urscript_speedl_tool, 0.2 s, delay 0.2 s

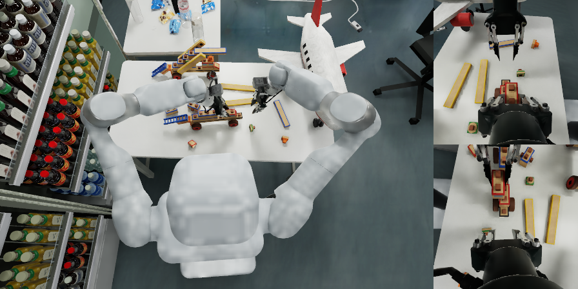R 167 1092 553, -25 97 -2, -10 0 100, 42. L 49 1083 528, 50 87 5, 10 0 -99, 31. Camera 1216, -1 95 32, 100 1 0

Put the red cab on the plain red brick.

speedl(in_tool([0.000, 0.000, 0.000, 0.00, 0.00, 0.00]), a=5) # right
rq_move(138) # right
speedl(in_tool([0.023, -0.040, 0.013, 0.00, 0.00, 0.00]), a=5) # left
rq_move(255) # left
